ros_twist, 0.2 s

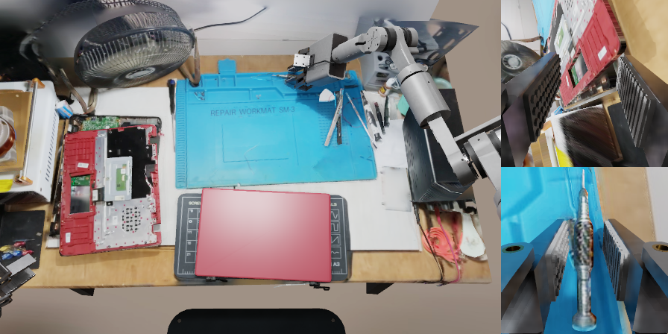R 708 -91 26, 30 40 -86, 95 -13 27, 24. L 223 462 91, 67 -57 -48, -37 30 -88, 38. Camera 15 18 1130, 38 0 -93, 0 -100 0

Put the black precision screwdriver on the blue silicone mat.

right_twist: {linear: {x: 0.002, y: 0.000, z: 0.004}, angular: {x: 0.00, y: 0.00, z: 0.00}}
right_gripper: {position: 0.025}
left_twist: {linear: {x: 0.000, y: 0.000, z: 0.000}, angular: {x: 0.00, y: 0.00, z: 0.00}}
left_gripper: {position: 0.040}
